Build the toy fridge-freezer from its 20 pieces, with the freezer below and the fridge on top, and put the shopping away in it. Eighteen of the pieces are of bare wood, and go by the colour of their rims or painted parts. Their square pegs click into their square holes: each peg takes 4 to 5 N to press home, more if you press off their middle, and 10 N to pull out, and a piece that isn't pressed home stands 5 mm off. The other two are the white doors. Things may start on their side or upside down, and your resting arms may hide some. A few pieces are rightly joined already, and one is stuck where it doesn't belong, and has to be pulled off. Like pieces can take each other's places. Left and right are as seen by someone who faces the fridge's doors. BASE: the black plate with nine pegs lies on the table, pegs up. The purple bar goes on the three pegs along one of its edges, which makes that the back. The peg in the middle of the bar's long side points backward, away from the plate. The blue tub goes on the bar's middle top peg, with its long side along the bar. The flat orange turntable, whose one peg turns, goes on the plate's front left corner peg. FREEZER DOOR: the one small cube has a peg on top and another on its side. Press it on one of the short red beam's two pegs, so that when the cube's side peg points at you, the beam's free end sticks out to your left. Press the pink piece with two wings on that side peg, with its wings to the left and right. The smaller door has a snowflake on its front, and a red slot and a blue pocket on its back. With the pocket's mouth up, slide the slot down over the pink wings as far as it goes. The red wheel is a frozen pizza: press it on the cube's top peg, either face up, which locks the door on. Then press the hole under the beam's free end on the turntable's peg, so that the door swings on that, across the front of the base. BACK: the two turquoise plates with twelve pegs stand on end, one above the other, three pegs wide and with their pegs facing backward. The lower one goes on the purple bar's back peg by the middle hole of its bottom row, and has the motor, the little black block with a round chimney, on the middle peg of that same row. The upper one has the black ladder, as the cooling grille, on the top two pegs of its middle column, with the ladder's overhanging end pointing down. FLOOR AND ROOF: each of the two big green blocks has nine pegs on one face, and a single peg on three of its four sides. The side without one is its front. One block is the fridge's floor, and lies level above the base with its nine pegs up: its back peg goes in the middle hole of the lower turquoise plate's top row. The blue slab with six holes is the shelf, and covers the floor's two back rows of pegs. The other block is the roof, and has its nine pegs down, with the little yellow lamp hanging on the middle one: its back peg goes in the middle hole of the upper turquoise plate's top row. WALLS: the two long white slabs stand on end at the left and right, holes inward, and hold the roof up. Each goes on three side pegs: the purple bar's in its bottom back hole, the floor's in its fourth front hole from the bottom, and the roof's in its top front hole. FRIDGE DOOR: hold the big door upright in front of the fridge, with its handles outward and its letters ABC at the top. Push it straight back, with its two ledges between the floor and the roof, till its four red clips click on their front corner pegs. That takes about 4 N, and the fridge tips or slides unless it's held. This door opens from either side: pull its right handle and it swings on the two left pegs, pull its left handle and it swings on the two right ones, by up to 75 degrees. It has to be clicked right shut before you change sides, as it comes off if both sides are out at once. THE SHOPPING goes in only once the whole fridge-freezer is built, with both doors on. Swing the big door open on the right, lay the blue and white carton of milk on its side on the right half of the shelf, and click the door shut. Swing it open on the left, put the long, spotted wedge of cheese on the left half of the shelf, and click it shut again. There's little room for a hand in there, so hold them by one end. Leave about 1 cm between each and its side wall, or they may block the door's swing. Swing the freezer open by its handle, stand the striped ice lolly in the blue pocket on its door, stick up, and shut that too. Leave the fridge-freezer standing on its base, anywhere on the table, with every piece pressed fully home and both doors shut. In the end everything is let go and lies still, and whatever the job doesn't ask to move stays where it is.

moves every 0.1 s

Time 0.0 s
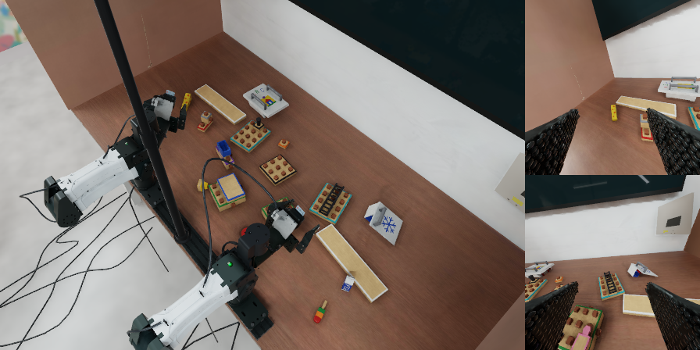C554 R530719378574506567567510426091 L422718485519502598595527481092

R498479497501500498500 L504477496501504498500
R497457495501501497500 L509454491501508496500
R494437492500501497500 L516436485499514495500
R493426489498502498500 L523433481497519495500
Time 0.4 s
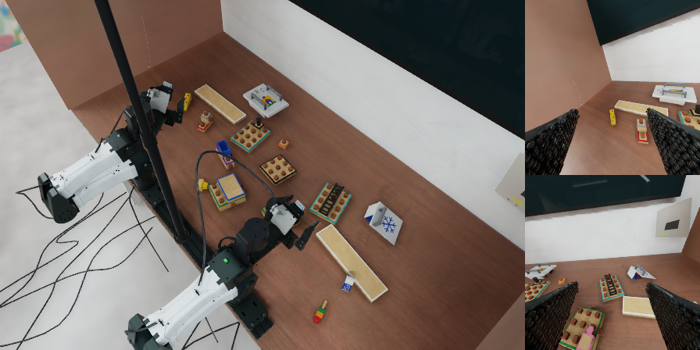C554 R528709376574509567566509426091 L424705482525504597593526474092

R493438488493502503500 L527448479492521498500
R494447488489503506500 L529458478490523501500
R495458487488503508500 L528469477487522502500
R496465487487504508500 L527475476486521502500
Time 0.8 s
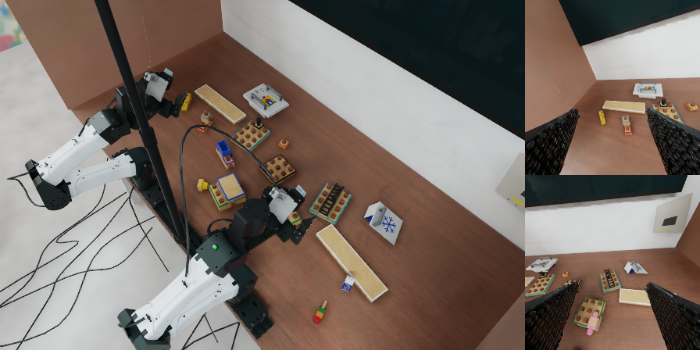C554 R525698373572525565565507424091 L429695477541517590586526456092

R495473487487503509500 L525481474485520502500
R496477487487503509500 L522484474485519503500
R495481487487503509500 L519487473484517503500
R495482487487502509500 L518489472483517503500
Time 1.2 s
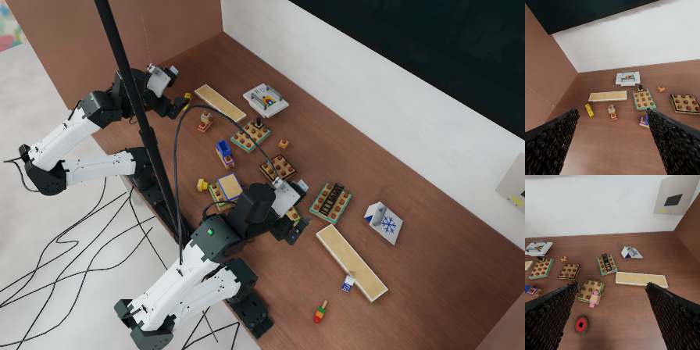C554 R521695368566550556563503423091 L435691468555539574572523434092

R495484487487503510500 L515491471482515504500
R494485487488502510500 L513493471481515504500
R494487487489502509500 L511493471482513504500
R494488489490501508500 L509494473484511503500
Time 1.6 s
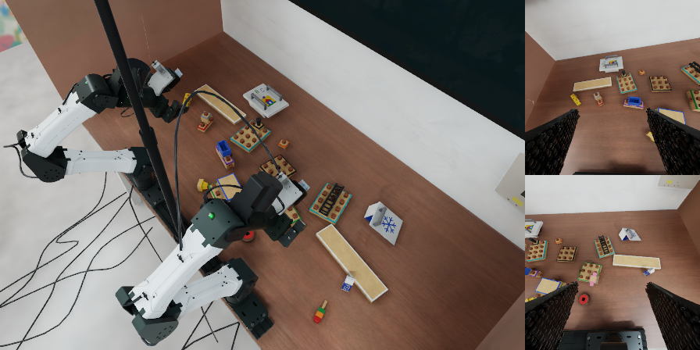C554 R517694364556569546563500422091 L436691459559559556560514421092

R496488491492501506500 L507494477486509501500
R500489495496501502500 L505495482489507501500
R503490497 L504495484491506501500
R503491498 L504496487492505501500
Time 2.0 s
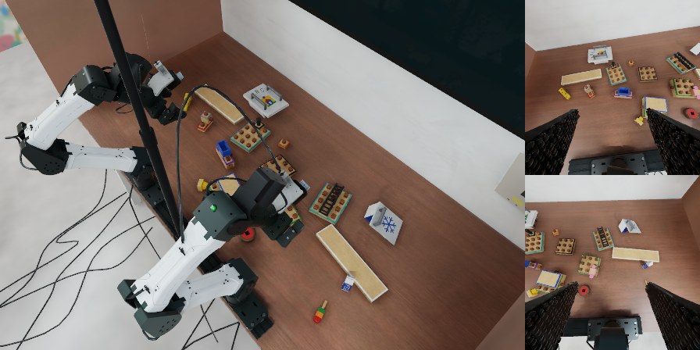C554 R516694362553574542563499422091 L436691453559567544555507417092

R502491498 L503496488493504500500
R502492498 L503496488493504500500
R502492498 L502496488493504501500
R502492498 L503496490494504500500
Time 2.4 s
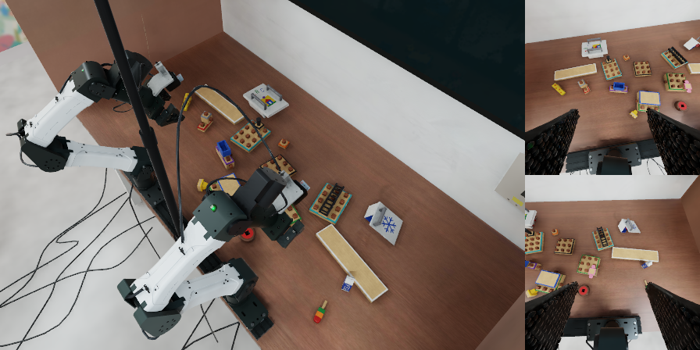C554 R516694362553574541563499422091 L436692450558572538552503415092

R501492499 L504496493496503499500
R501492499 L504495495498502499500
R501492499 L504495497
R501492499 L503495498
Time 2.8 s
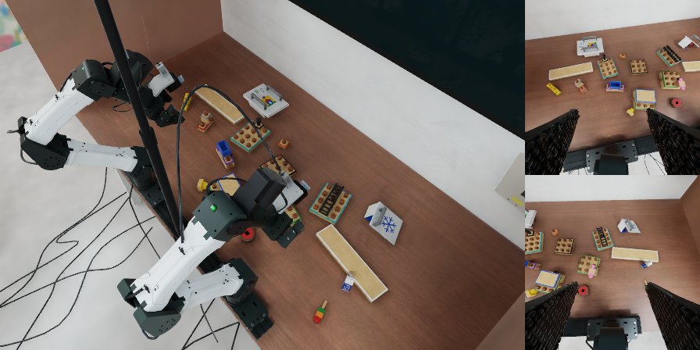C554 R516694362553574541562499422091 L436692449559573535550501414092

R501492499 L502496500
R501492499 L502496500
R501492499 L502496500
R501492499 L502496500
R501492499 L502496500
R501492499 L502496500
R501492499 L501495501
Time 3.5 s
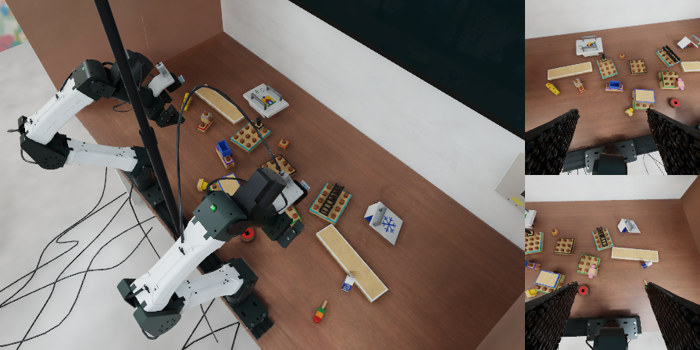C554 R516694362553574541562499422091 L436692448559573534550500414092

R501492499 L501496501
R501492499 L501496501
R501492499 L502495500
R501495499 L502496500
R501498500 L501496501
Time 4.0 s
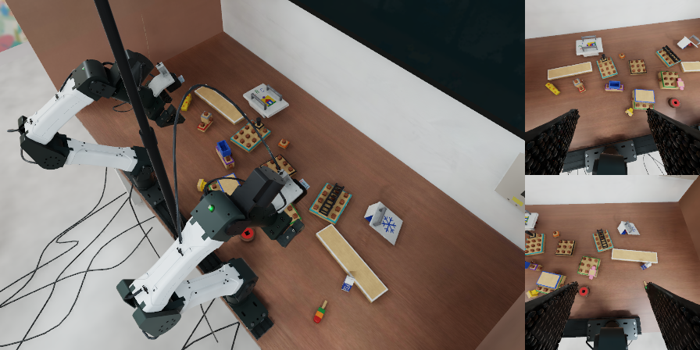C554 R516692362554573542562499422091 L436692448559573534550500414092

L501496501
L501496501
R502499499 L501496501
R502499499 L501496501
L502496500
L502496500
L501496501
L501496501
L501496501
L501496501
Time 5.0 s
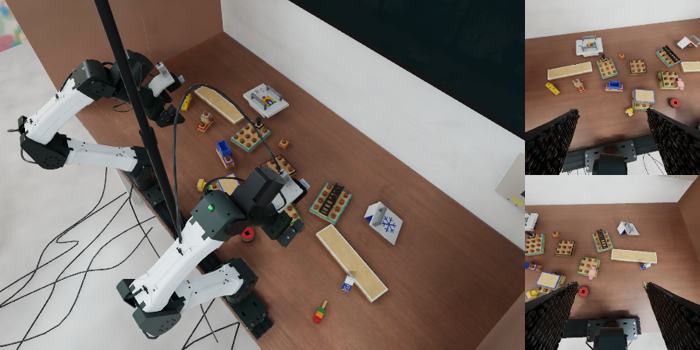C554 R516692362554573542562498422091 L436692448559573534550500414092

L501496501
L501496501
L502496501
L502496501
L501496501
L501496501
L502496501
L501496501
L501496501
L501496501
L501496501
L501496501
L501496501
L501496501
L505506504501506503500
L508516507501512507500
L512523507502520510492
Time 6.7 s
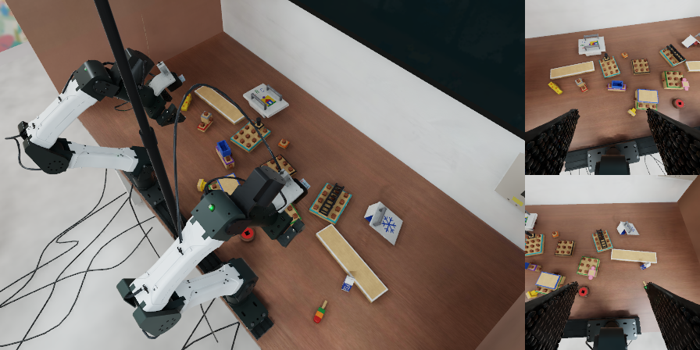C554 R517692362554573541562498422091 L436694451557575535550502413090

L516527504502527512492
L518525502503530511491
L518524502504531510495
L517524503504530510493
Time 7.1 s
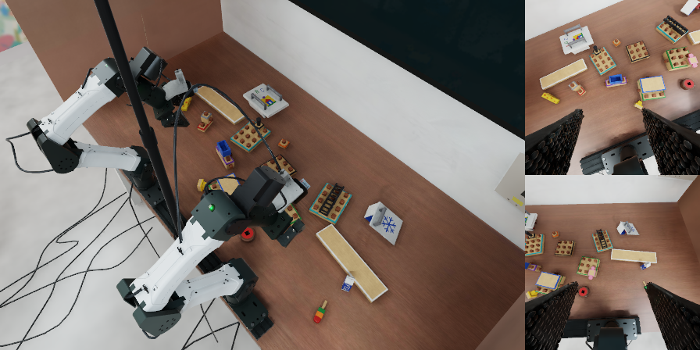C554 R517692362554573541562498422091 L440702454553582523528509404079

L516524504504529510495
L515524505504528510493
L514524505504528509495
L514524505504528509493
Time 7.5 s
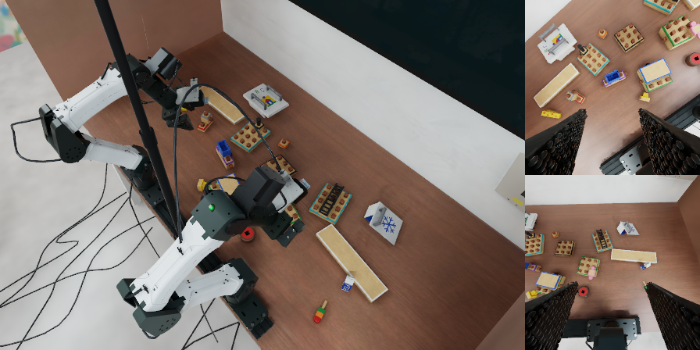C554 R517692362554573541562498422091 L445709456547588512502513401070

L514523505504528509495
L514522506504527509493
L514522506505527509495
L514519507506527509493
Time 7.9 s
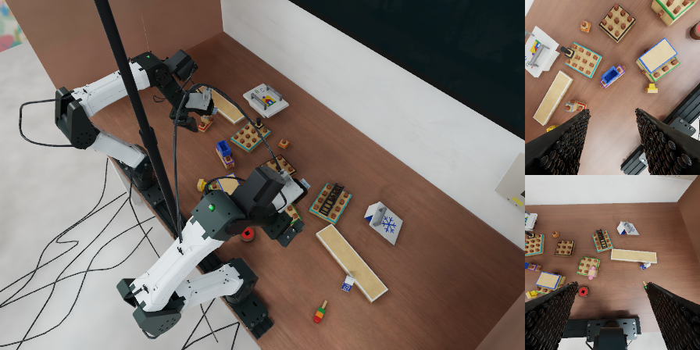C554 R517692362554573541562498422091 L448717460538593504477513404062

L515519508506527509495
L515519510506527509493
L515517511507527509495
L516515512507527508500
